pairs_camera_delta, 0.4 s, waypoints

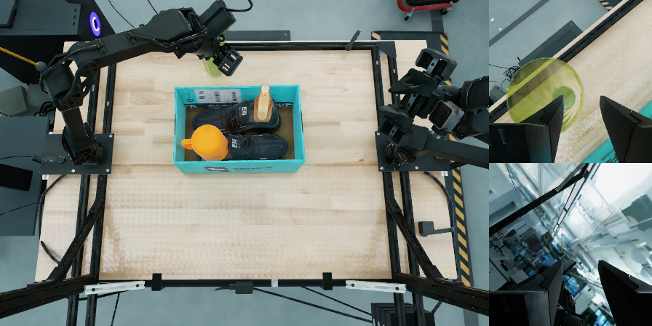R 255 -111 578, -87 11 -48, 23 -78 -58, 34. L -72 -313 895, 26 -23 94, 76 64 -5, 35. Camera 981, 0 -22 -98

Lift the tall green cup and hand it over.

R: rotation rx=+0.0 ry=+0.1 rz=+0.0 grip=+1 | L: position x=+10 y=-9 z=+37 rotation rx=-0.1 ry=+0.1 rz=+0.0 grip=+1
